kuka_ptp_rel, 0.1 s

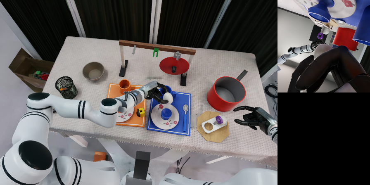R joints -3 -61 34 -81 44 -32 -76, 326 -363 138, 23 97 -2, 89 -22 -39, 56, tips -26 92 124, -40 138 137, -37 79 86, -44 88 62, -63 86 55. L joints -46 -107 -41 -105 3 51 43, 368 -72 131, -13 -96 -23, 94 -5 -33, 42, tips 6 91 120, 25 125 143, 24 83 82, 40 84 70, 57 81 61. Camera 5 1 834, 47 7 -88, 15 -99 0

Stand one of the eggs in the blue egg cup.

R: PTP_REL {A1 -1.79, A2 -3.39, A3 2.18, A4 2.44, A5 -1.29, A6 -1.54, A7 -4.54}
R: GRIP(62.7)
R: SET_thumb({thumb_x -0.4, thumb_y -0.9, thumb_z 0.9})
L: PTP_REL {A1 0.80, A2 -0.84, A3 1.89, A4 -0.37, A5 4.34, A6 0.46, A7 0.92}
L: GRIP(0.0)
